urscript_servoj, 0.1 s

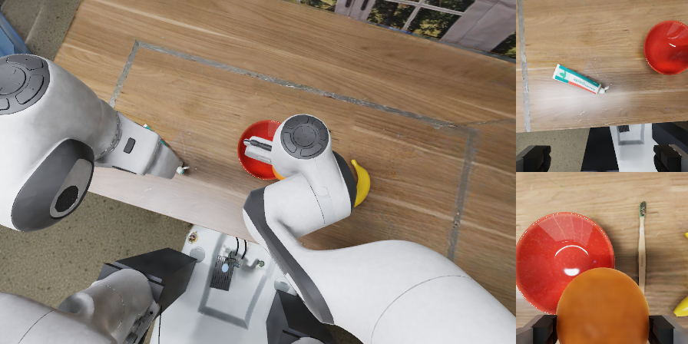R joints -25 13 49 -139 -22 149 87, 444 -33 156, 5 -1 -100, 1 -100 1, 63. L joints -1 -38 0 -158 -1 119 46, 328 246 313, -3 -2 -100, -1 -100 2, 78. Camera 291 -10 865, 16 5 -99, 34 -94 0
servoj([-0.4347, 0.2294, 0.8624, -2.4346, -0.3875, 2.5953, 1.5195]) # right
rq_move(49) # right
servoj([-0.0132, -0.6597, 0.0074, -2.7581, -0.0162, 2.0755, 0.7963]) # left
rq_move(0) # left

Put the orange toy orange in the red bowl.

servoj([-0.2424, 0.4985, 0.7404, -2.1349, -0.5228, 2.4472, 1.6371]) # right
rq_move(66) # right
